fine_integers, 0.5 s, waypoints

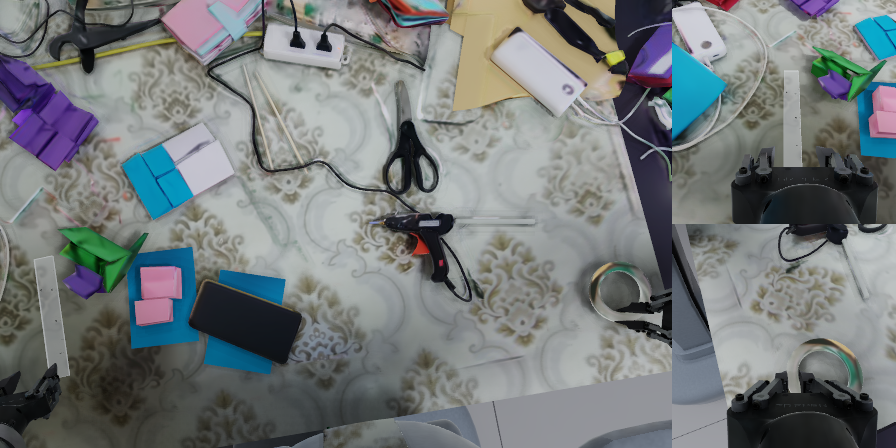R 167 -423 48, 17 47 -87, 94 -34 0, 14. L 226 433 94, 50 2 -87, 5 -100 0, 51. Camera 152 13 1149, 20 -3 -98, -16 -99 0
16690,-42329,4763,-22760,-15907,-6024,1445,22574,43272,9431,-30239,-746,-8097,5106

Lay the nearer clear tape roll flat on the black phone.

17676,-29739,8456,-22449,-16298,-5978,0,22579,43269,9429,-30245,-741,-8088,5154
